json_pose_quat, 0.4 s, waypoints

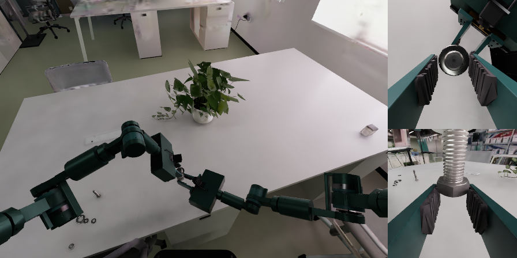R 424 54 114, 47 87 -15, 88 -47 0, 31. L 429 70 184, 7 -39 -92, -98 -17 0, 36. Base. Camera 59 2 853, 66 0 -75, 0 -100 0
{"right": {"position": [0.424, 0.054, 0.114], "rotation": [0.335, -0.652, -0.390, -0.557], "gripper": 0.031}, "left": {"position": [0.429, 0.070, 0.184], "rotation": [0.130, 0.751, -0.630, 0.153], "gripper": 0.036}, "base": [0.000, 0.000, 0.000]}

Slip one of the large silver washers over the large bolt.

{"right": {"rotation": [0.335, -0.652, -0.390, -0.558], "gripper": 0.000}, "left": {"position": [0.428, 0.070, 0.173], "rotation": [0.132, 0.750, -0.630, 0.154], "gripper": 0.030}}
